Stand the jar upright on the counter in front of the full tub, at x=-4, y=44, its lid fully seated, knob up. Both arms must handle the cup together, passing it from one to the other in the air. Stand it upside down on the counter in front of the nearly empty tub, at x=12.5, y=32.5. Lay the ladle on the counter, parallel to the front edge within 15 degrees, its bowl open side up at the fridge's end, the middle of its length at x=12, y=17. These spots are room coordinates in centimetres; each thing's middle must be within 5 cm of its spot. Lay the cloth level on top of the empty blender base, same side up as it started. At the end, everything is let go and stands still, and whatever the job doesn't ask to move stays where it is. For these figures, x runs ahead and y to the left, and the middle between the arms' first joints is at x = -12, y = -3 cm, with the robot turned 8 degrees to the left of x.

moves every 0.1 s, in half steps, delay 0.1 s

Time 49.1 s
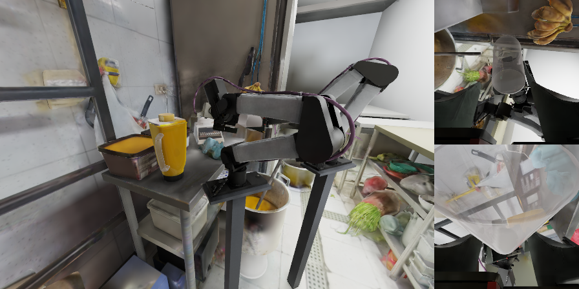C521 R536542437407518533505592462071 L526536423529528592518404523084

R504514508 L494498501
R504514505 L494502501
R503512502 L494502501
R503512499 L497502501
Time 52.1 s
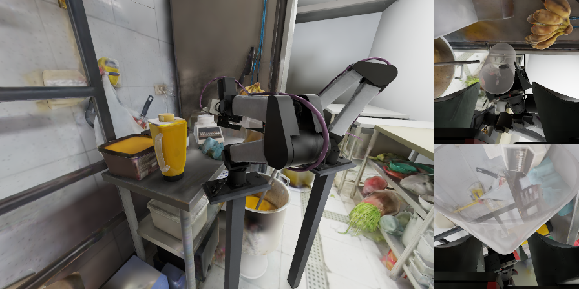C521 R538545443412521543503592461071 L530535431523526594523405521086

R488490468501482503490 L521544512490504491500
R485488461499480504490 L520540506490506491500
R483488457499476504490 L519538501488506489500
R483486454498476506490 L518536498490508491500
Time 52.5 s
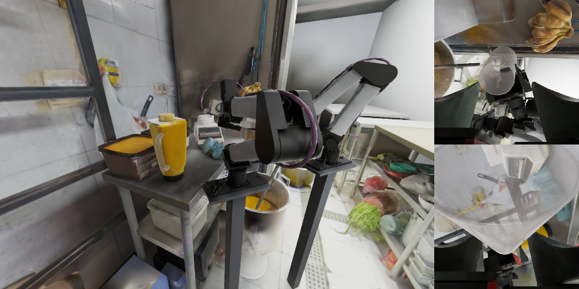C521 R539545445414522547503592462071 L530536433521526594523405521086

R483486454498476506490 L519534496491508489500
R483486454498474506490 L519534496490508491500
R483484454498474506490 L519534496490508491500
R483484454498474506490 L519534496491508492500
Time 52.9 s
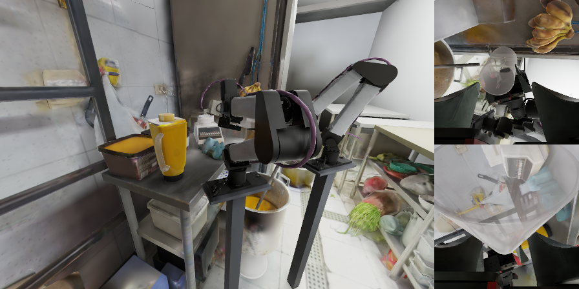C521 R539546445414522547503592462071 L530536433521526594523405521086

R481484453498474506490 L519532496491510492500
R481484453498474506490 L519532496491510492500
R481484453498474506490 L519534496491510492500
R481484453498474506490 L519532496491510492500
R481484453498474506490 L519534496490510491500
R483484454498474506490 L519534496491510492500
R483484454498474506490 L516530491491510492500
R481484453498474506490 L512528486491510492500
R481484453498474506490 L507526478491510492500
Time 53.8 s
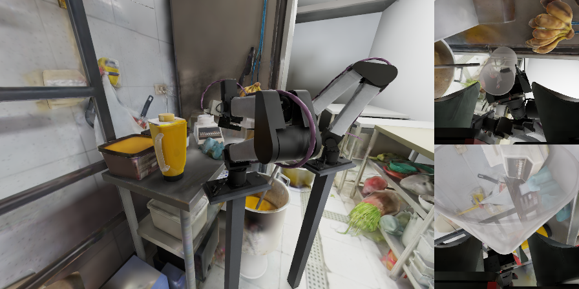C521 R539545444414522546503592462071 L530537433521527594522405522086

R484484463498478506490 L502518475493510493500
R496490499 L498508474498508496500
R500492517502508501490 L497504476499508497500
R502492526502514501490 L498498477503508499500
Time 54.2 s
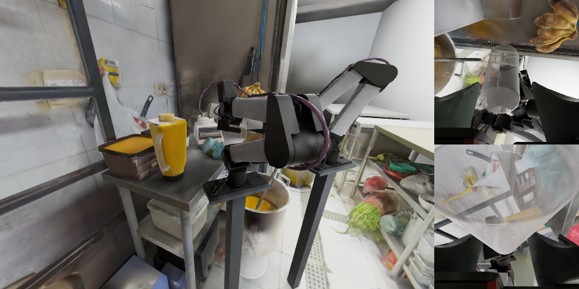C521 R537544435407521530508591460071 L529539430523530593518405526086

R501492527502514501490 L501494481503510502500
R502492526502514501490 L505492486503510502500
R500492522502510501490 L507492493505510503500
R500496514502508501490 L508494496505508503500
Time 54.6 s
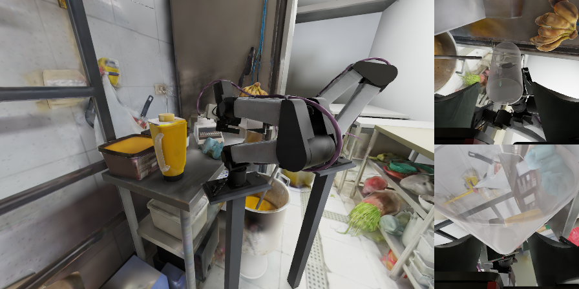C521 R537544436408520532506592461071 L528539427524530592517405527086

R502498508 L507496497503506502500
R501500506 L504498498503504502500
hold
hold
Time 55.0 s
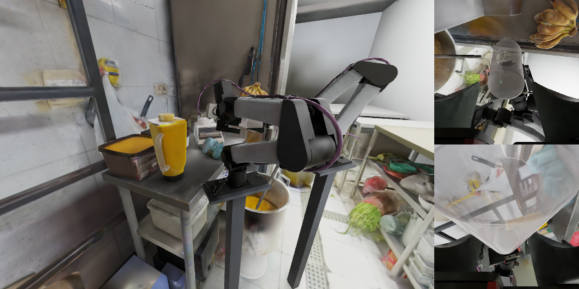C521 R537543438409520535505592461071 L529538427526529592518405525086

hold
hold
hold
L499504504
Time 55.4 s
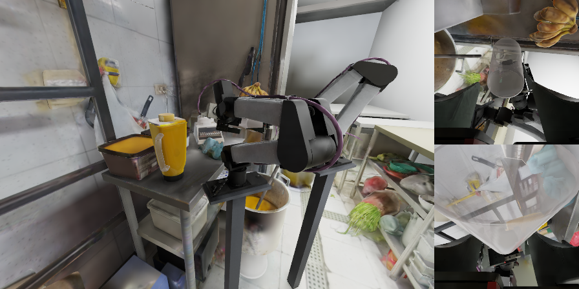C521 R537543438409520535505592461071 L529538427527529592519405524086

L503510507
L505518511
L508528513494498498500
L509536516491494496500
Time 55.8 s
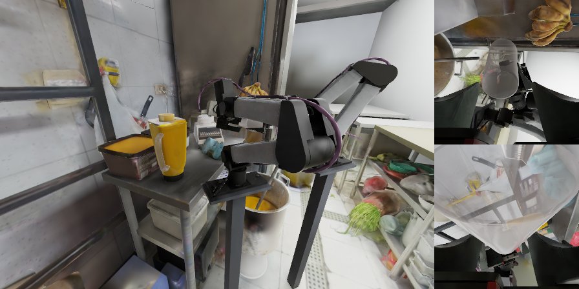C521 R537543438409520535505592461071 L529536428527525593522404519086

L508542520487492494500
L504538522488490492500
L503536524487490491500
L503534521486490493500
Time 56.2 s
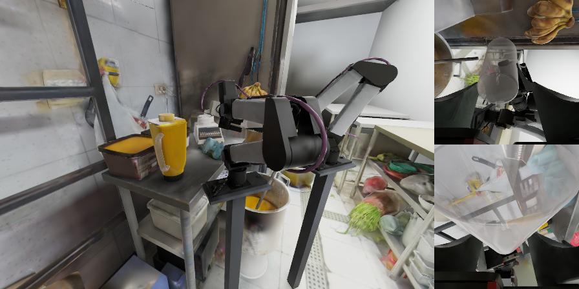C521 R537543438409520536505592461071 L532537430528524593523404518086

R499502497 L502530518487492494500
R499502497 L498528511489492495500
L496526507489492495500
L497524505492494494500
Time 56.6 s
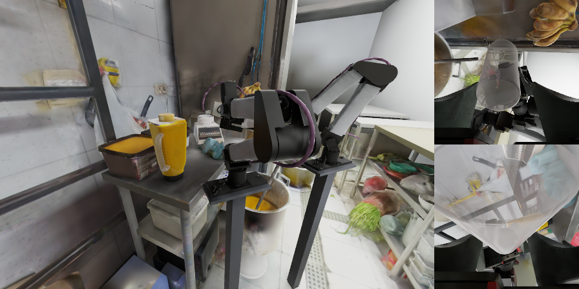C521 R537543438409520536505592461071 L533537433527526593522404520086

L498524503492494494500
L498524503491494496500
L499526502491496496500
L497524501491496496500
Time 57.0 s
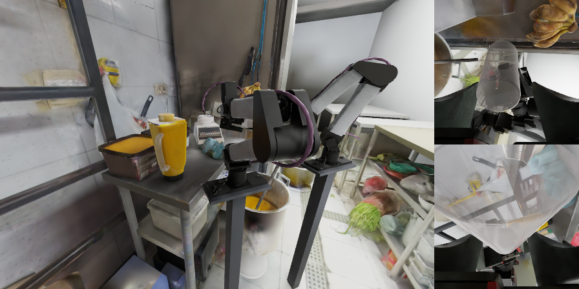C521 R537543438409520536504592461071 L533538433526526593521404521086

L497518501493498496500
L500508500
L500504500
hold
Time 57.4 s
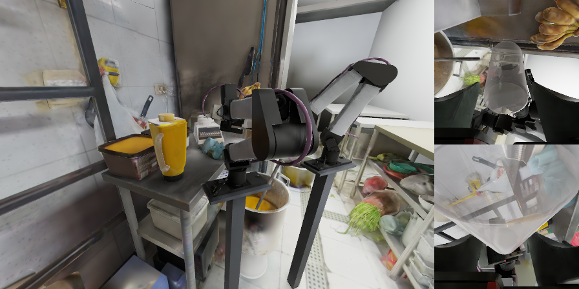C521 R537543438409520536505592461071 L533540433526529592519405524086

hold
L500500500500500500460
L500500500500500500460
L500500500500500500460
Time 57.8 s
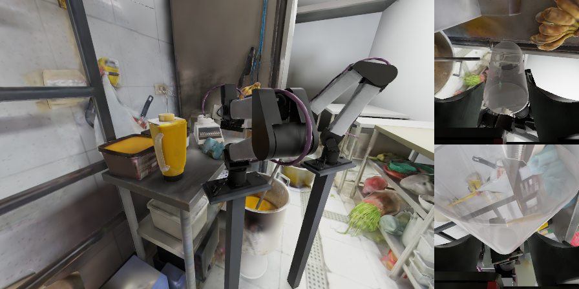C521 R537543438409520536505592461071 L533540433526529592519405524068

L500500500500500500460
L500500500500500500460
L500500500500500500460
hold
